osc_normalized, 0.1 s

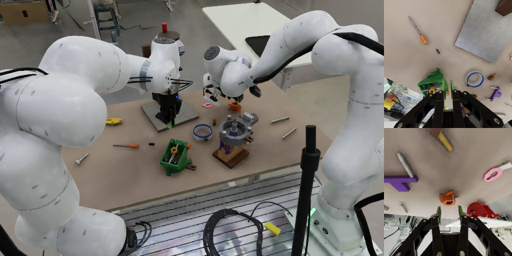R 586 -265 58, 22 -44 -87, 90 44 0, 51. L 409 84 133, 2 -2 -100, 63 -78 3, 18. Camera -397 231 834, 72 -21 -66, -28 -96 0

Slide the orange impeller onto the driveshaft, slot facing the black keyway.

[-0.001, -0.004, -0.013, 0.000, 0.000, 0.000, -0.18, 0.000, 0.000, 0.000, 0.000, 0.000, 0.000, 0.59]
